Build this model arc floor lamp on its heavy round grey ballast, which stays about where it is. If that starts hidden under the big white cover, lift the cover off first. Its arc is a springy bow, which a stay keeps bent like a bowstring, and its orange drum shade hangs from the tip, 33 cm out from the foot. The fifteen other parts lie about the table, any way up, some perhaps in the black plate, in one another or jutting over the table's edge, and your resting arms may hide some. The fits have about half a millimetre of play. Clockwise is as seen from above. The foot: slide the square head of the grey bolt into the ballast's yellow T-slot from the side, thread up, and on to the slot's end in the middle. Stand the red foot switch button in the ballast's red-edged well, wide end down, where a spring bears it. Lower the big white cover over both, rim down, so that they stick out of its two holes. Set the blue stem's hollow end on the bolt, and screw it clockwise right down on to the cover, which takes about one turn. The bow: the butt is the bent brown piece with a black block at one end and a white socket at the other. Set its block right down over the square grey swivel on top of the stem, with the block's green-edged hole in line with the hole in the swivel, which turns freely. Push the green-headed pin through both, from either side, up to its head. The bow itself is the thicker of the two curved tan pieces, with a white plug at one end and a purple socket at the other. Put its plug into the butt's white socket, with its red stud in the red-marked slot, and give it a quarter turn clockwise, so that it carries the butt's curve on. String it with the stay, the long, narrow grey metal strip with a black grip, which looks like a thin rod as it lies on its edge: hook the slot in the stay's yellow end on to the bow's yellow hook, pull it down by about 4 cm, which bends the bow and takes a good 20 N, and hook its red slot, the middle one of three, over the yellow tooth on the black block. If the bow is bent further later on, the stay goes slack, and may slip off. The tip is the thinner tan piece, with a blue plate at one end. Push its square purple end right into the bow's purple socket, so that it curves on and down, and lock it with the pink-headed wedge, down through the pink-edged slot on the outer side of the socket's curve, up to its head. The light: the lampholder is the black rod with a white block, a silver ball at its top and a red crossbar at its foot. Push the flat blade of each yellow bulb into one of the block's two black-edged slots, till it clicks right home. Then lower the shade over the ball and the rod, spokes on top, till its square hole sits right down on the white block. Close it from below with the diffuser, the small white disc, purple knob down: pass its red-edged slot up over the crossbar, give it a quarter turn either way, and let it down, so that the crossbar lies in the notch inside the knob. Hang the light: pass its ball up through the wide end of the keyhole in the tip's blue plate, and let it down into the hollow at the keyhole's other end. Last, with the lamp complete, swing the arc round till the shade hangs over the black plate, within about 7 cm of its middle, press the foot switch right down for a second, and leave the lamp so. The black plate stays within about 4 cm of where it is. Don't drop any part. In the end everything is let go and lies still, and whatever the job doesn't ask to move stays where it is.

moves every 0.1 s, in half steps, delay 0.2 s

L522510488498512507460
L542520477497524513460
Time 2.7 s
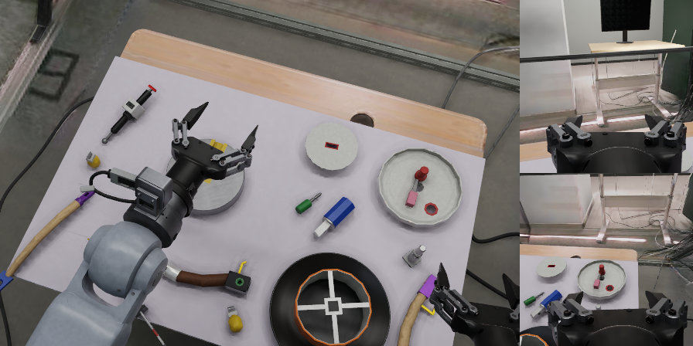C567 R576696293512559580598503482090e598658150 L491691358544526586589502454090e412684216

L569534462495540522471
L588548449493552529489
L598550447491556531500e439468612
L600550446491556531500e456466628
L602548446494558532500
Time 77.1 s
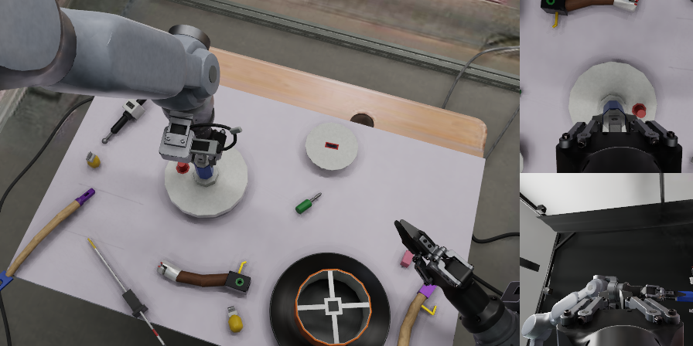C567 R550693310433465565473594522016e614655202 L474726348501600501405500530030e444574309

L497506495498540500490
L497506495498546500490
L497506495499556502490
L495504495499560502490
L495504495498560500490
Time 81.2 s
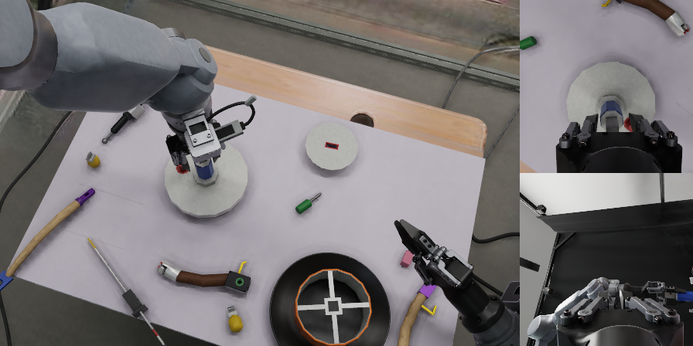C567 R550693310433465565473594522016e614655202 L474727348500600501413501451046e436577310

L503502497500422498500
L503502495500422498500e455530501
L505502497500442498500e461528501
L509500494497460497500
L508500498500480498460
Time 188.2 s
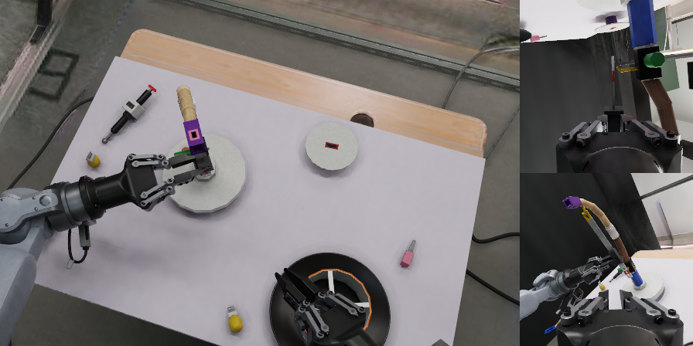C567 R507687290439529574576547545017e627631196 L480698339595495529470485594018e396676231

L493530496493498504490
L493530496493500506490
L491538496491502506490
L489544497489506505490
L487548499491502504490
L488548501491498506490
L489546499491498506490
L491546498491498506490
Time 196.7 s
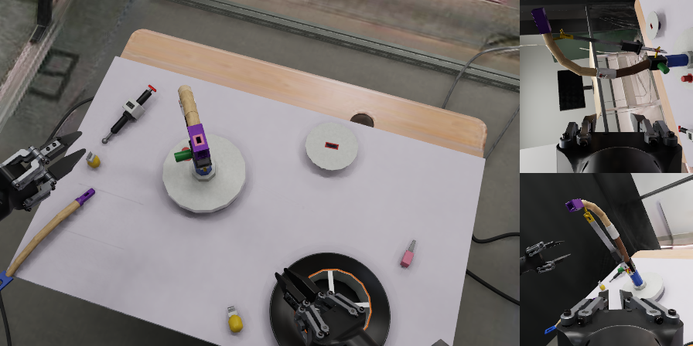C567 R507687290439529574576547545017e627631196 L435678339568522570486598483050e370638201

L457542550448494488500
L455558552445488493500
L452568557441482496500
L462574546441476502500
L466580537442472506500
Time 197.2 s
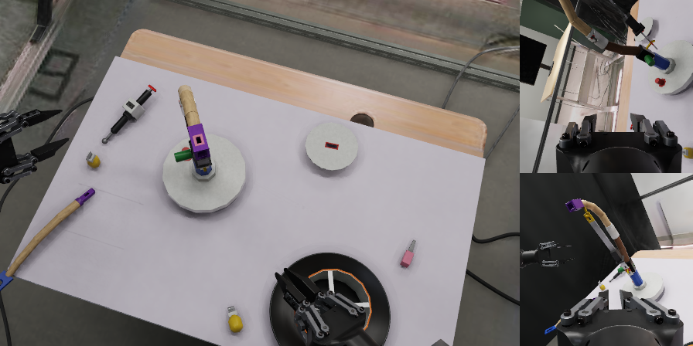C567 R507687290439529574576547545017e627631196 L423690352565547560502578437050e360622223

L480576519442472508500
L482572511443472512500
L492562500444470516500
L491558490445470520500
L498552476446472522500
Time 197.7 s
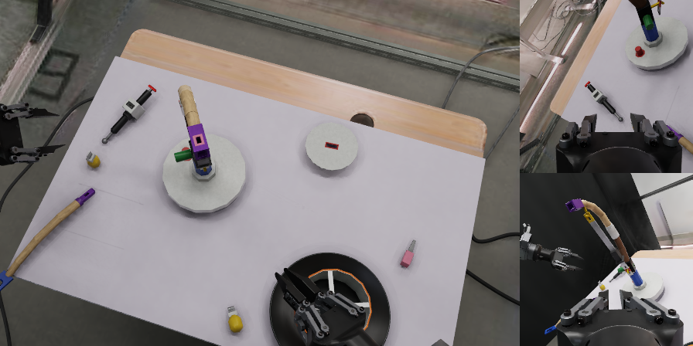C567 R507687290439529574576547545017e627631196 L415711357543581541521535409050e361608249

L494552468447470526500
L496548460452468530500
L497544453454468532500
L500538449462468530500e573462595
L499532455470468530500e585454592
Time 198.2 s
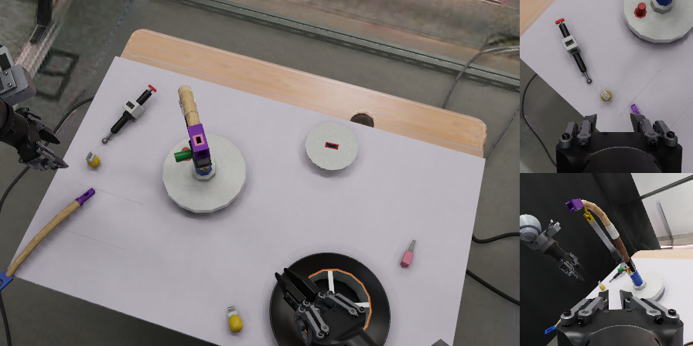C567 R507687290439529574576547545017e627631196 L413724348511599504549498413050e377593278

L494526452476472529500
L492520459482476527500
L489516457486478526500e619448574
L488516458486478526500
L489512464488482519500
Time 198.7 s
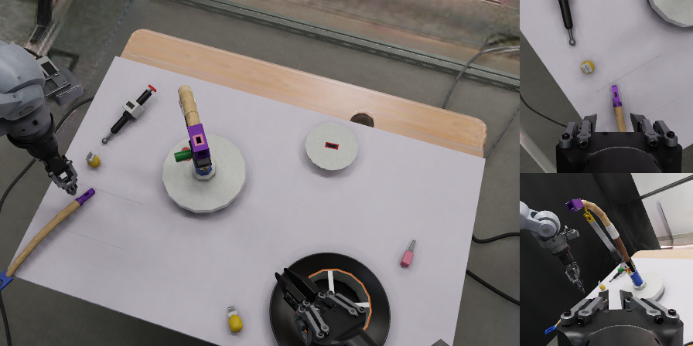C567 R507687290439529574576547545017e627631196 L413730339492599488570497429050e397583296

L491510473491488515500e574492531
L494506483496494507500e546494518
L498502492
L498502492
L504500493
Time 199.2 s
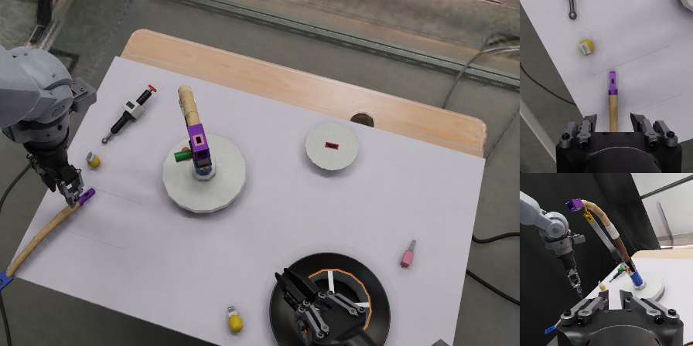C567 R507687290439529574576547545017e627631196 L411732334483597481577501436050e414579305

L504500493
L504500493
L504502493
L505502495
L503500497
L503500495
L503500495
L503500495
L503502497
L503502497
L503500497
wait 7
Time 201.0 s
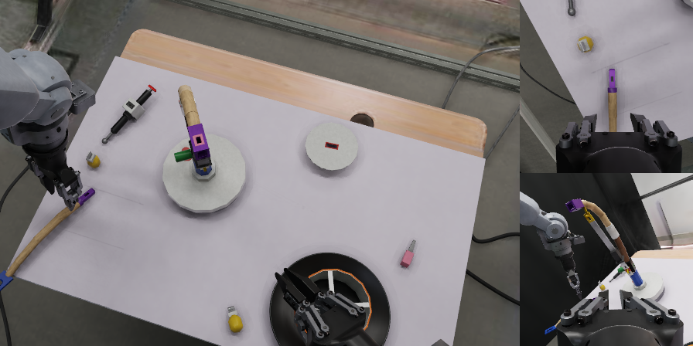C567 R507687290439529574576547545017e627631196 L411732334483597481577501436050e414580305

L495520495500500500487
L489538490500500500487
L488546486500498500491e534526520
L489542490e545524522
L484532492
L485528491
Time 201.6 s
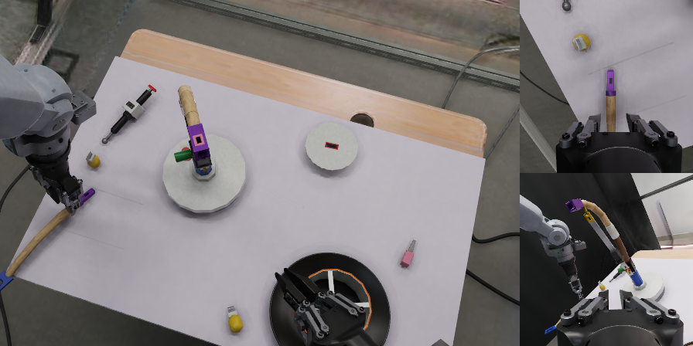C567 R507687290439529574576547545017e627631196 L411740332484597482577500437038e418583308

L493522496e538516513
L498516499e547510515
L490506500499502504462
L489504497499500502462
L496502499500500500474
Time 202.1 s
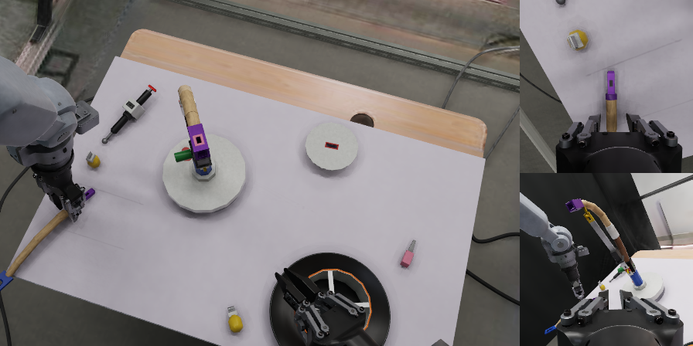C567 R507687290439529574576547545017e627631196 L409744331483597481577501437026e425587311

L498502499500500500486e517500504
L498502499500500500486e517500504
L497502497500502500486
L497502497
L497502497
